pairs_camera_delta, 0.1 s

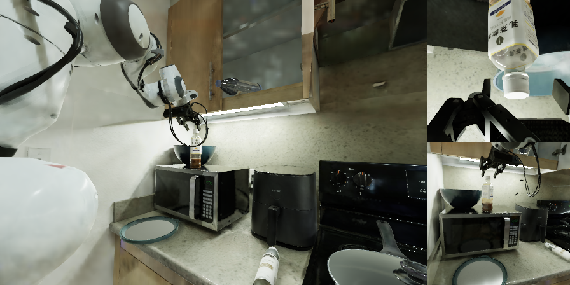R -111 -72 951, 28 75 60, -90 -1 43, 72. Camera 377, 2 -100 5

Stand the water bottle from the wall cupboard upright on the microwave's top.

position x=-13 y=-30 z=-50 rotation rx=-0.3 ry=+0.9 rz=+0.1 grip=+2
